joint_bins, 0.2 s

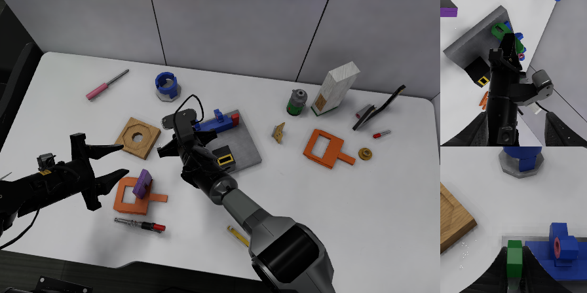R joints 49 135 -100 -39 21 48, 443 109 83, 61 36 -70, 51 -86 0, 8. L joints -2 62 -37 -61 35 -50, 294 191 246, 64 -50 -58, 74 23 63, 45. Camera 101 -46 870, 38 6 -92, 16 -99 0

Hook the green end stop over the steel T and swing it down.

126 127 130 129 127 127 0 128 128 128 128 128 128 115
